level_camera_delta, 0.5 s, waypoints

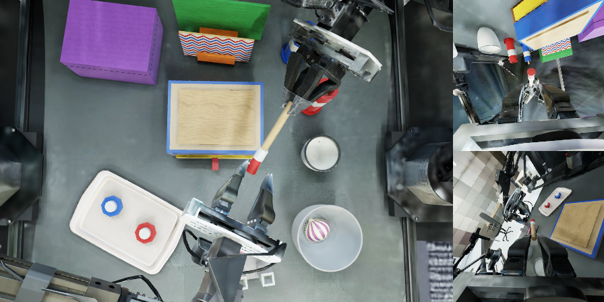R 109 455 107, -53 35 -77, -42 67 60, 9. L 61 477 6, 34 39 85, -89 -16 43, 34. Camera 700, 3 100 8, 100 -3 0

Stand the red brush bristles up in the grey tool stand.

R501499500500500500491 L508516528501499500501
